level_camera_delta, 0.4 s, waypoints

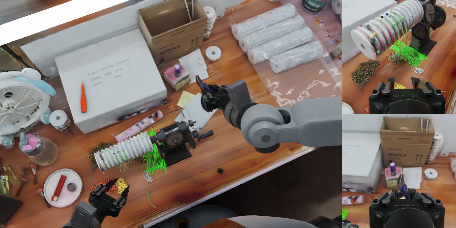R 106 879 407, -32 69 65, 89 -1 45, 23. L -144 956 132, 33 71 62, 88 1 -47, 40. Camera 1018, 0 94 35, 100 0 0

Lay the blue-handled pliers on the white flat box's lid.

R437491522499497501477 L567503503499509499501
